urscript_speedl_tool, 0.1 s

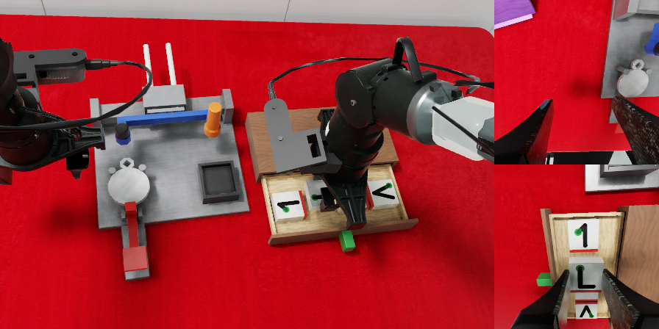R 190 631 314, -1 100 0, -15 0 99, 39. L -177 588 298, -1 100 7, 98 0 18, 74. Camera 690, 11 87 48, 99 -13 0

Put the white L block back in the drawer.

speedl(in_tool([0.000, 0.000, 0.000, 0.00, 0.00, 0.00]), a=5) # right
rq_move(190) # right
speedl(in_tool([0.000, 0.000, 0.000, 0.00, 0.00, 0.00]), a=5) # left
rq_move(65) # left
